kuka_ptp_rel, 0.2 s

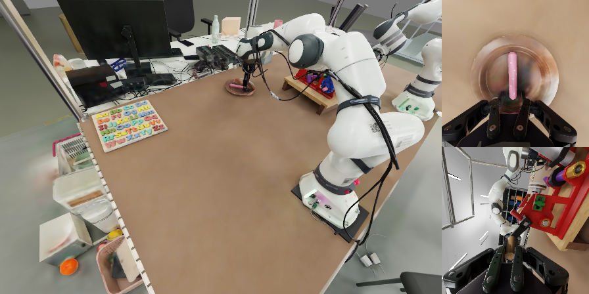R joints 96 -54 -88 -163 68 142 -72, 263 -187 237, -14 99 -3, 18 -1 -98, 20. L joints -25 61 7 -61 -7 120 -55, 720 248 21, 0 0 -100, 60 -80 0, 46. Camera 4 1086 669, 47 -45 -76, -62 -78 7

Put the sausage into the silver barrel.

R: GRIP(0.2)
L: PTP_REL {A1 0.01, A2 0.24, A3 0.04, A4 0.51, A5 0.03, A6 -0.47, A7 -0.08}
